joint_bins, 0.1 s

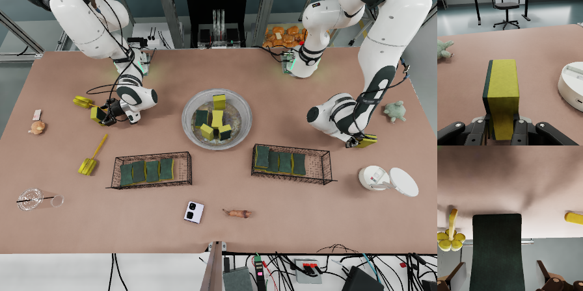R joints 21 22 2 -150 -71 105 -7, 341 -627 67, 12 -94 -33, 99 12 0, 88. L joints 4 25 -5 -134 89 119 -156, 493 717 59, 16 85 -51, 98 -19 -1, 27. Camera 829 25 931, -34 -1 -94, 0 100 -1

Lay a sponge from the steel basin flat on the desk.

128 128 128 127 128 128 128 138 128 128 128 127 129 128 128 137
